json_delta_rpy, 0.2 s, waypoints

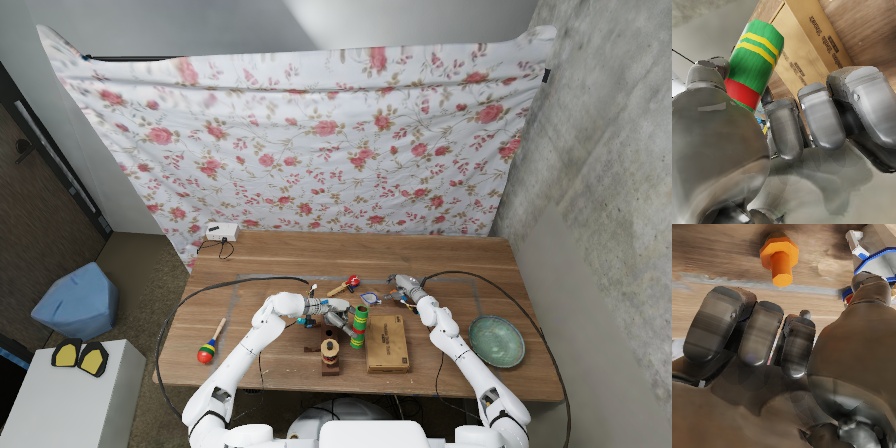R 656 -152 77, 14 44 -89, -95 32 1, 54, tips -64 -131 236, -61 -197 237, -29 -144 135, -8 -146 131, 11 -151 124. L 416 -12 212, -66 -51 -56, 75 -37 -55, 34, tips -68 146 223, -72 195 225, -32 151 125, -12 153 123, 9 160 116. Camera -103 62 1332, 67 0 -75, 0 -100 0

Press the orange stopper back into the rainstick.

{"right": {"position": {"x": 3.2, "y": -19.9, "z": 2.1}, "rotation": {"roll": 0.0, "pitch": -0.2, "yaw": -0.2}, "grip": 0.48, "thumb": {"thumb_x": 1.5, "thumb_y": -3.1, "thumb_z": -0.2}, "index": {"index_x": 1.6, "index_y": 4.1, "index_z": -0.2}}, "left": {"position": {"x": 0.1, "y": 0.2, "z": 0.0}, "rotation": {"roll": 0.0, "pitch": 0.1, "yaw": -0.2}, "grip": 0.00, "thumb": {"thumb_x": -0.3, "thumb_y": -0.8, "thumb_z": 0.2}, "index": {"index_x": 0.0, "index_y": -0.1, "index_z": 0.0}}}
